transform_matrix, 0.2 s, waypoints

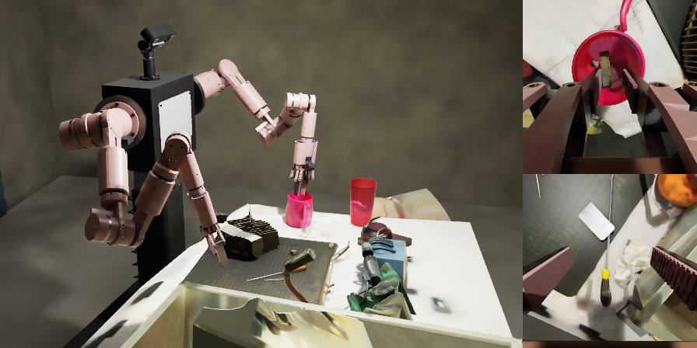R 391 -432 174, 29 3 -96, 64 -75 17, 81. L 418 221 123, -7 -11 -99, -59 -80 13, 25. Camera 940 -1614 885, -32 88 -34, 94 34 0
right matrix: 0.714 0.636 0.295 0.391 0.657 -0.753 0.032 -0.432 0.242 0.171 -0.955 0.174; gripper: 0.081
left matrix: 0.808 -0.586 -0.068 0.418 -0.589 -0.800 -0.111 0.221 0.011 0.130 -0.991 0.123; gripper: 0.025

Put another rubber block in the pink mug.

right matrix: 0.713 0.636 0.295 0.391 0.658 -0.753 0.032 -0.432 0.243 0.171 -0.955 0.174
left matrix: 0.816 -0.578 0.002 0.423 -0.573 -0.808 -0.138 0.193 0.081 0.111 -0.990 0.167; gripper: 0.030
